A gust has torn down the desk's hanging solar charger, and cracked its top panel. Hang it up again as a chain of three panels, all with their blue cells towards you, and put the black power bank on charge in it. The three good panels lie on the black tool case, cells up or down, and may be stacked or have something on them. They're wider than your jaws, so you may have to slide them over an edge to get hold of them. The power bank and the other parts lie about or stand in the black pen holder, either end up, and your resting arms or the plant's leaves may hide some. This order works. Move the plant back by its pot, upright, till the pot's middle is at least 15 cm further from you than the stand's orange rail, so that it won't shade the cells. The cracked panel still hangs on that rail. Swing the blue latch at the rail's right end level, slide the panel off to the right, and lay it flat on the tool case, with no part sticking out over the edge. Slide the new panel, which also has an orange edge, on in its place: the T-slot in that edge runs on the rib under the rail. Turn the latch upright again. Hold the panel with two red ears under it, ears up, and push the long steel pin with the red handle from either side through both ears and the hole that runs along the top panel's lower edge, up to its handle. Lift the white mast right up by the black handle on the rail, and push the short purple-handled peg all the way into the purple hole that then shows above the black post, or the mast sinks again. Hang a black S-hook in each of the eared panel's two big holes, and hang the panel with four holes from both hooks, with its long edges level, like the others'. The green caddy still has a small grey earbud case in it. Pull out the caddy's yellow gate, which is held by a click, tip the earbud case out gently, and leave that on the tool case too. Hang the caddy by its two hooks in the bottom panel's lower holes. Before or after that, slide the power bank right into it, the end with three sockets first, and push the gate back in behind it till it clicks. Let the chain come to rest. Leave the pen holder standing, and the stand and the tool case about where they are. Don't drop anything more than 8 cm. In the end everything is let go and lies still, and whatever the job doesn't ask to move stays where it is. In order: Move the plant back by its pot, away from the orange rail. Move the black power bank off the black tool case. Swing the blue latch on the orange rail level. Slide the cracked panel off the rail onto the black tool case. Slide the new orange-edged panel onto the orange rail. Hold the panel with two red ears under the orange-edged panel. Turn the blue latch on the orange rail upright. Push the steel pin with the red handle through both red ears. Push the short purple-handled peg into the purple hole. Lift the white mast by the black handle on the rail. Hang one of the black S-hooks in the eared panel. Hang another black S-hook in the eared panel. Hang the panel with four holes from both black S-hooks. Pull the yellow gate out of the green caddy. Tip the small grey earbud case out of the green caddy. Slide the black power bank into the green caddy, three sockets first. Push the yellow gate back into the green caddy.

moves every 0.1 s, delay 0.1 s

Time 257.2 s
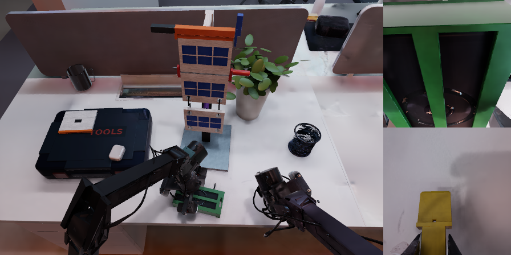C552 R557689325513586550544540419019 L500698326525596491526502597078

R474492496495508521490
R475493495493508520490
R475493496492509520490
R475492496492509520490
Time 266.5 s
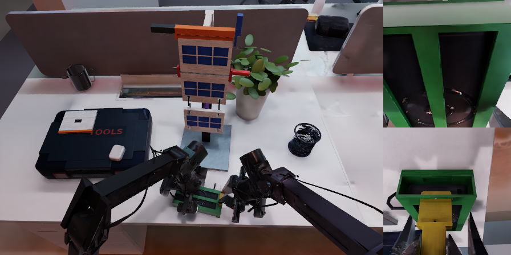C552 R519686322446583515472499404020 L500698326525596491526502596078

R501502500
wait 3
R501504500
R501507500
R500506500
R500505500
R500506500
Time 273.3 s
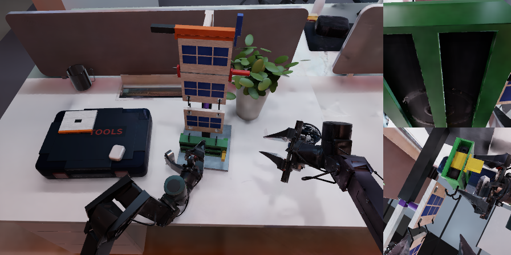C552 R549650347427543553466544417038 L506677364543493590499400493078

hold
hold
hold
hold
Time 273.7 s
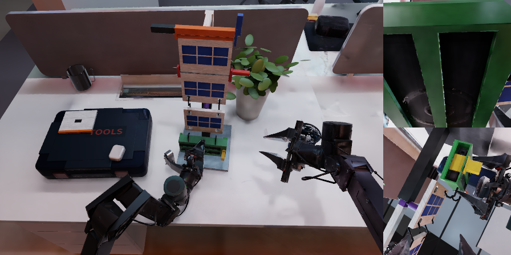C552 R549650347427543553466544417038 L505676364542492590499400492078

hold
hold
L501499503
L501499506
L501500506
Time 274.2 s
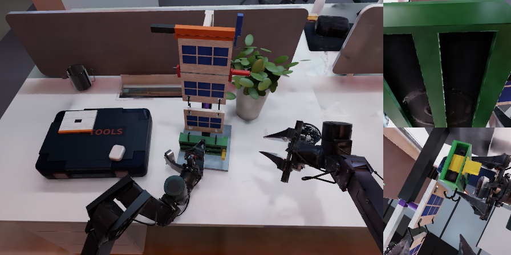C552 R549650347427543553466544417038 L506676365542491590498400491078

L500503506
L501505507
L501504507
L501504504
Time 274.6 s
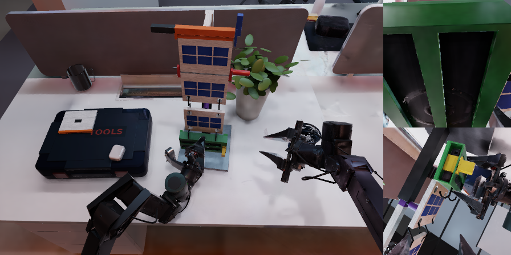C552 R549650347427543553466544417038 L506675367541490591498400490078

L501503501
L501503500
L501503500
L501503500
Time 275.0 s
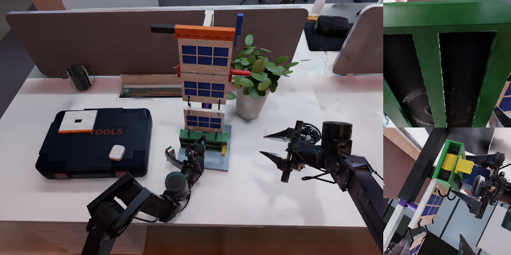C552 R549650347427543553466544417038 L506675368541491591498400491078

L501502500
hold
hold
hold
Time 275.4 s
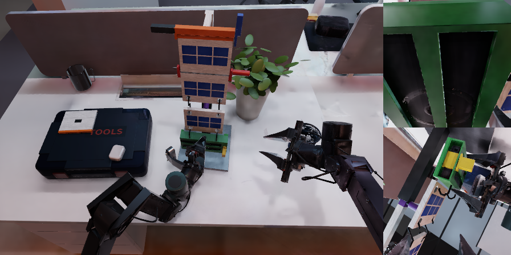C552 R549650347427543553466544417038 L506676368542492590499400492078

hold
L499499501
L500499502
L500499503
L500498503
L501499506
L501500508
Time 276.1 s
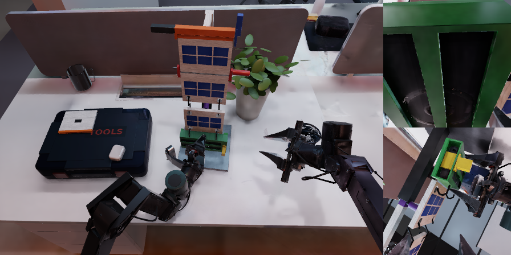C552 R549650347427543553466544417038 L506676369542492590498400492078

L501501509
L501502508
L501502506
L501501506
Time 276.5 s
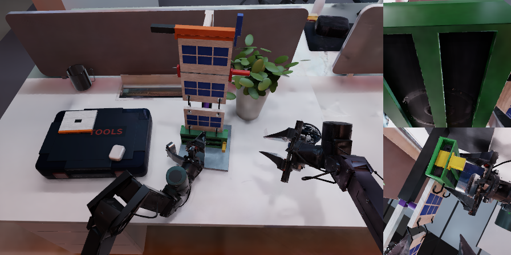C552 R549650347427543553466544417038 L506675372542492590498400492078

L501501507
L501502506
L501502503
hold
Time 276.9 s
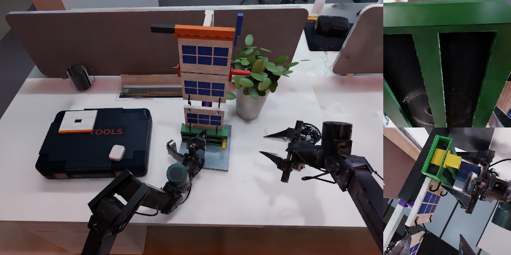C552 R549650347427543553466544417038 L507676374542492590498400492078

hold
hold
hold
hold
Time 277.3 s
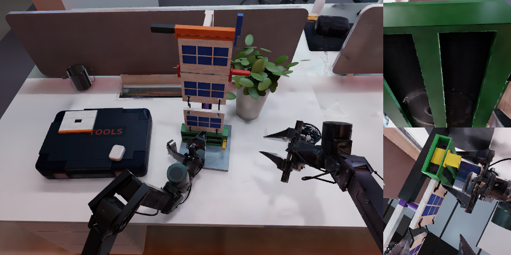C552 R549650347427543553466544417038 L507676374542492590498400492078

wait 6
L499501499498500501490
L499503498497501502490
L499504496495501502490
L499502495495501501490
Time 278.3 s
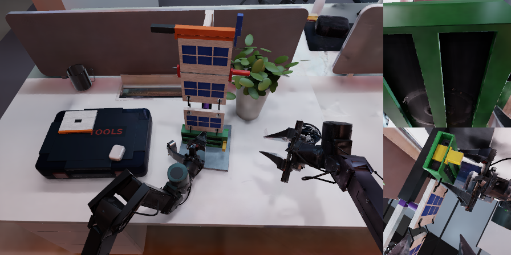C552 R549650347427543553466544417038 L507678374543495590500400495078

L499501495494500500490
L499502494494500500490
L499502496496500500490
L498501498
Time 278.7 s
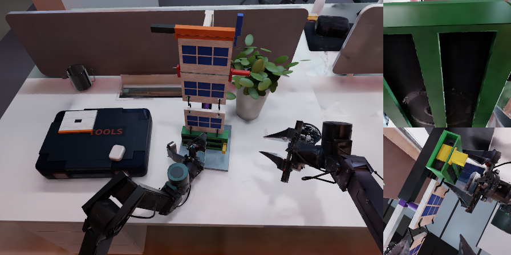C552 R549650347427543553466544417038 L507678372543501590500400501078

L498501499
L498501499
hold
hold
hold
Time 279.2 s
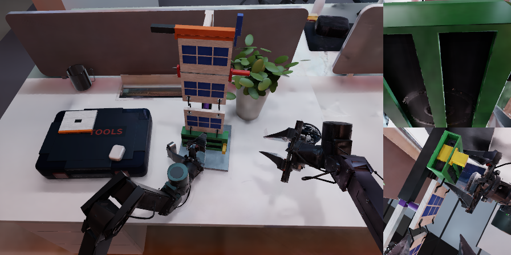C552 R549650347427543553466544417038 L507678371544502590500400502078

hold
hold
L499501501499499501514
L499501501499499501511
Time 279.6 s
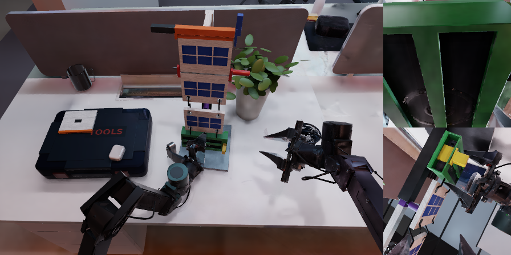C552 R549650347427543553466544417038 L507678371543502590500400502078

L500501500500500501509
L501504500
L499504496
L497504492
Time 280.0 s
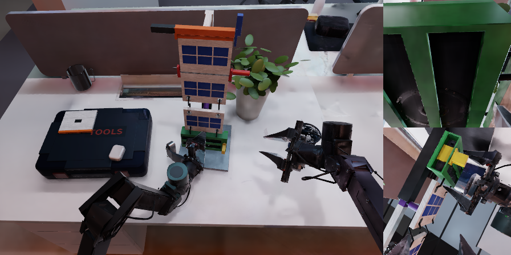C552 R549650347427543553466544417038 L506677371543501590500400501088

L495504487
L495503485
L491501480499499501500
L488499476498498501500
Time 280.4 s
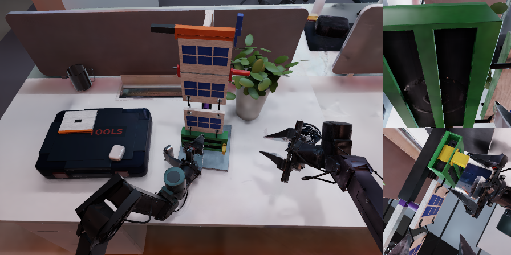C552 R549650347427543553466544417038 L504677367543501590500400502088

L481494478494493503500
L476490482490489504500
L471490486487486506500
L469496486485485509500
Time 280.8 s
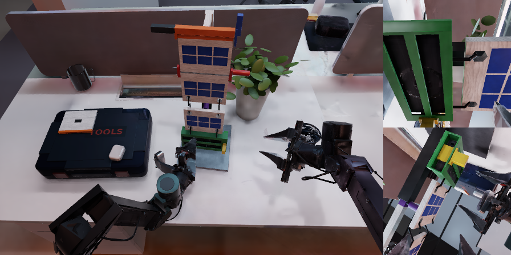C552 R549650347427543553466544417038 L497670359534507594501400506088

L468498485485484511500
L467499484486484512500
L467498483487484512500
L466496483488483513500
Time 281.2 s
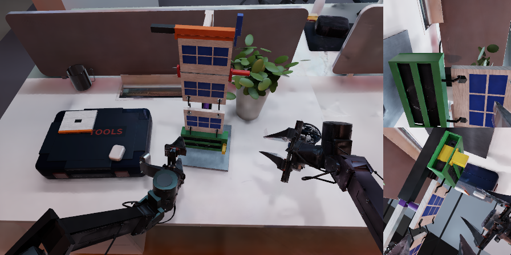C552 R549650347427543553466544417038 L484662353512523597510403522088

L466494483489483514500
L465494483490483515500
L465493483491483515500
L465492482492484516500
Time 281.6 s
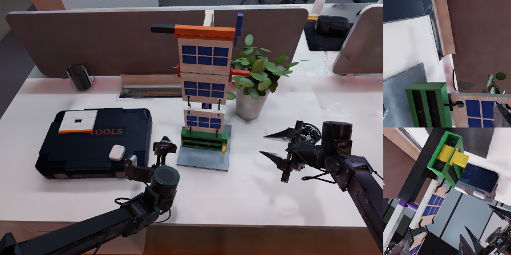C552 R549650347427543553466544417038 L473656348491530595517407532088

L477498488494490512500
L479498489495491511500
L480496489496490511500
L478493488497489511500
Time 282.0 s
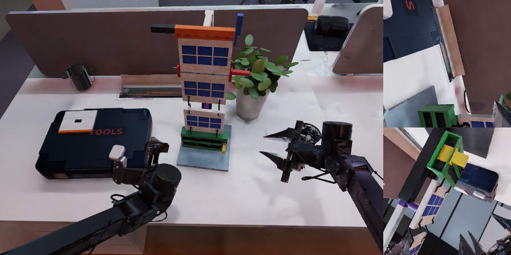C552 R549650347427543553466544417038 L465652344474532591523411538088

L484499491497493509500
L487500493497495508500
L488499493498495508500
L487497493498494508500
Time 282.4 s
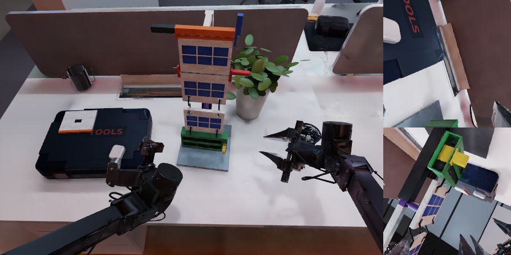C552 R549650347427543553466544417038 L460649342465531588527413541088

L488498494498495507500
L490499494498495507500
L490500495498496507500
L490500495498496507500
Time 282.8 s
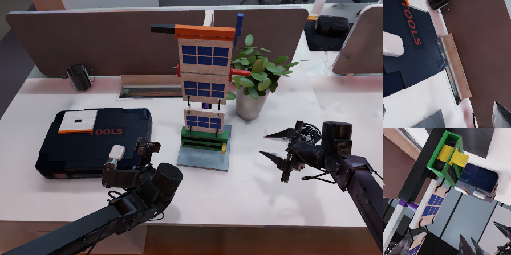C552 R549650347427543553466544417038 L457647340459529587529414542088

L491500495498496507500
L492501496498497506500
L495502497499498504500
L496503498498498504500
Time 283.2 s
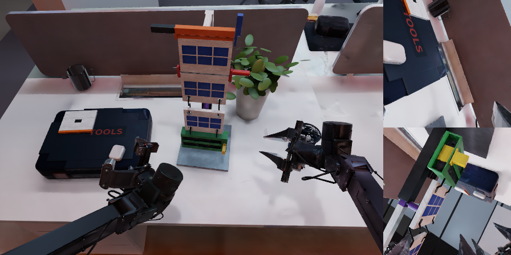C552 R549650347427543553466544417038 L455646340456527586530415543088

L496503498498498504500
L496503498498499504500
L497504498498499504500
L497503498498499503500
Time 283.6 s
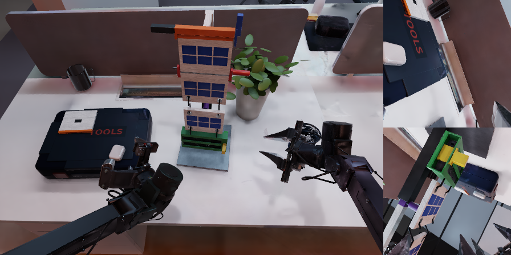C552 R549650347427543553466544417038 L455646339455527585531415543088

L498502499
hold
hold
hold
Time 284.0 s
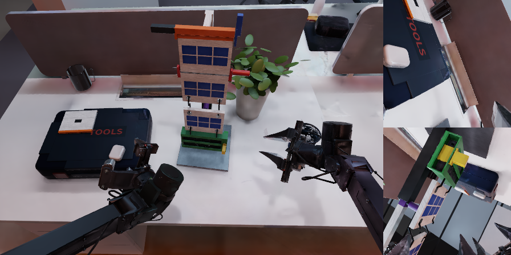C552 R549650347427543553466544417038 L454647339454527585533417545088

hold
hold
hold
hold
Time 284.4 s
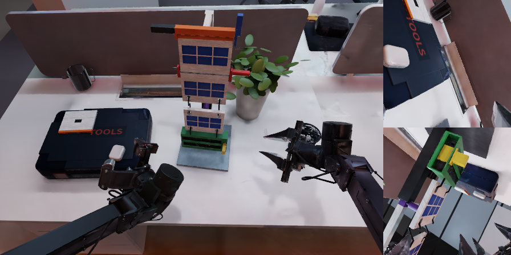C552 R549650347427543553466544417038 L454647339454527585533417545088

hold
hold
hold
hold
